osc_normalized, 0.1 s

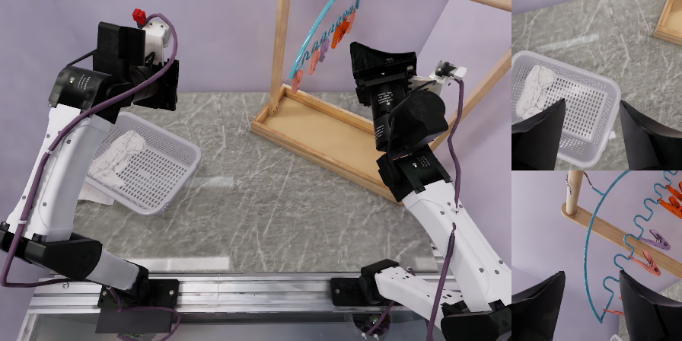R 363 -206 477, 97 -1 23, 21 -44 -88, 57. L 369 215 370, 80 -8 -60, -18 -98 -10, 59. Camera -123 11 850, 52 -2 -86, -1 -100 2

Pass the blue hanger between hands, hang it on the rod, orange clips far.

done
